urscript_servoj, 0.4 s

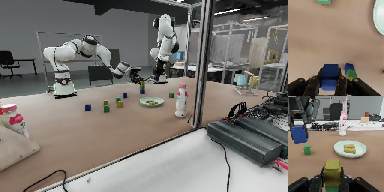R joints -45 -72 119 -107 -25 145 120, 297 82 96, 95 1 -30, 1 -100 0, 32. L joints -27 13 -10 -123 -14 125 -42, 388 179 151, -27 -11 -96, 28 -96 3, 32. Camera 1441 -610 386, -81 51 -29, 53 85 0
servoj([-0.7850, -1.2613, 2.0712, -1.8643, -0.4396, 2.5299, 2.0982]) # right
rq_move(163) # right
servoj([-0.4633, 0.2292, -0.1756, -2.1387, -0.2463, 2.1794, -0.7397]) # left
rq_move(163) # left

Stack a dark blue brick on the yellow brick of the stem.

servoj([-0.7875, -1.2694, 2.0752, -1.8602, -0.4379, 2.5312, 2.1041]) # right
rq_move(255) # right
servoj([-0.5047, 0.2016, -0.2364, -2.1227, -0.2692, 2.1523, -0.6871]) # left
rq_move(254) # left
